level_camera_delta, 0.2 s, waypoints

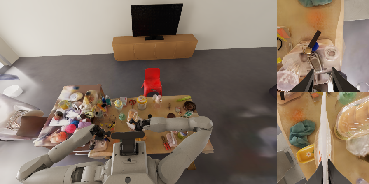R -40 1046 420, -40 89 24, 42 -5 91, 6. L -371 1116 348, 7 100 -3, -3 -3 -100, 28. Camera 1395, -1 77 64, 100 2 0

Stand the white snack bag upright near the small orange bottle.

R537501501499510501497 L500500500500500500499
